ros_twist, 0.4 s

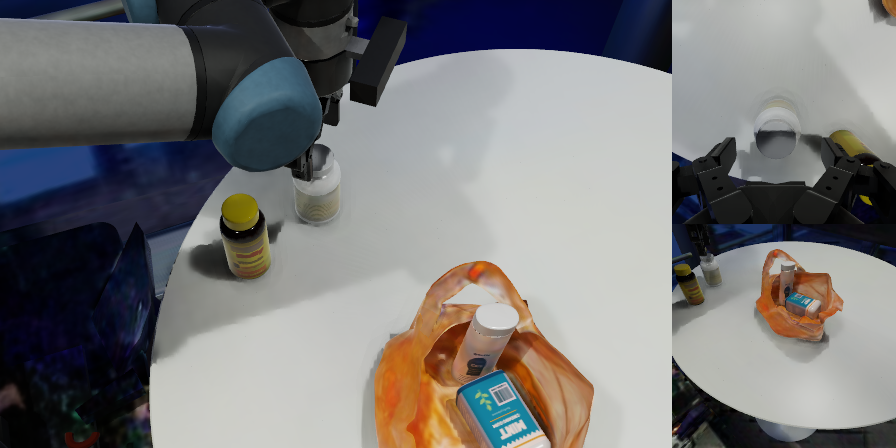R 485 169 124, 0 0 -100, -64 -77 0, 76. Camera 326 -328 730, 19 53 -83, 94 -34 0

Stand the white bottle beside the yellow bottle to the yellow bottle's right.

twist: {linear: {x: -0.001, y: 0.003, z: -0.027}, angular: {x: 0.00, y: 0.00, z: 0.00}}
gripper: {position: 0.076}
